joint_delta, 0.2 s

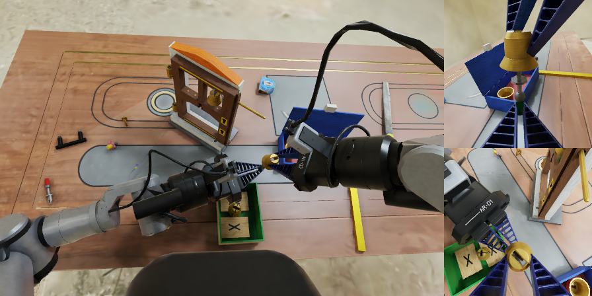R joints -26 -123 12 -127 35 -40 45, 348 -182 223, 35 60 -72, 89 -46 6, 27. L joints -47 40 -56 -116 29 13 74, 356 -167 150, 31 -95 -6, -95 -30 -13, 9. Camera 141 -7 723, 43 -10 -90, -5 -99 9

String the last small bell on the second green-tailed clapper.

R533509482492518518505473 L500500500500500500500491
